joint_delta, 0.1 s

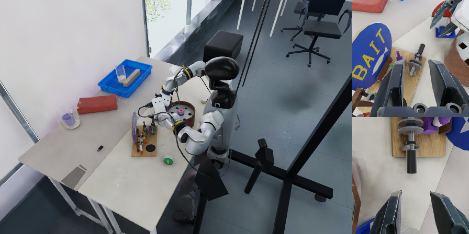R joints -90 -51 85 0 25 20 43, 343 -23 100, 29 43 -86, 83 33 44, 30. L joints -53 109 -37 -32 -100 30 -14, 282 125 213, 61 -57 -55, -70 -71 -4, 25. Camera -102 813 966, 26 -66 -70, -93 -38 1

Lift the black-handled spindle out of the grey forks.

R447623532596485578563501 L428417548592588639346501
